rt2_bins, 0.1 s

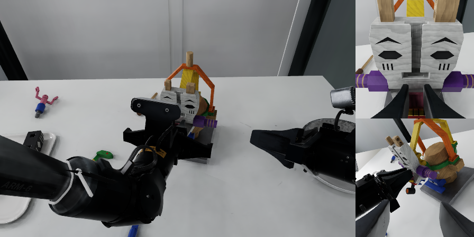R 278 -165 192, 66 69 -28, 50 -69 -52, 49. L 373 -17 135, 93 -26 -26, -27 -96 0, 15. Camera -2 -21 470, 76 1 -65, 0 -100 -1

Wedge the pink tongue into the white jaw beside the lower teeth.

0 128 128 128 128 128 128 127 126 128 131 128 127 128 255
